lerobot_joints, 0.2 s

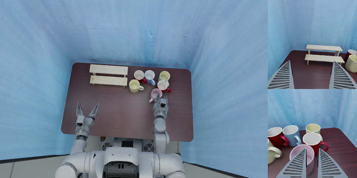R joints -89 6 -6 -152 -1 -57 -13, 438 -248 125, 81 -15 -57, -18 -98 1, 34. L joints 126 -18 -6 -162 4 17 -19, 336 260 223, 93 1 -38, 2 -100 3, 119. Camera 67 -41 1412, 31 0 -95, 2 -100 1
{"right_j1.pos": -89.1, "right_j2.pos": 5.6, "right_j3.pos": -5.7, "right_j4.pos": -151.6, "right_j5.pos": -0.7, "right_j6.pos": -56.8, "right_j7.pos": -13.1, "right_grip.pos": 28, "left_j1.pos": 126.3, "left_j2.pos": -18.3, "left_j3.pos": -5.9, "left_j4.pos": -162.3, "left_j5.pos": 4.2, "left_j6.pos": 16.8, "left_j7.pos": -19.1, "left_grip.pos": 99}

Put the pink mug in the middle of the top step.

{"right_j1.pos": -87.9, "right_j2.pos": 7.6, "right_j3.pos": -7.2, "right_j4.pos": -147.5, "right_j5.pos": -1.3, "right_j6.pos": -53.7, "right_j7.pos": -16.6, "right_grip.pos": 29, "left_j1.pos": 126.3, "left_j2.pos": -18.3, "left_j3.pos": -5.9, "left_j4.pos": -162.3, "left_j5.pos": 4.2, "left_j6.pos": 16.8, "left_j7.pos": -19.1, "left_grip.pos": 99}
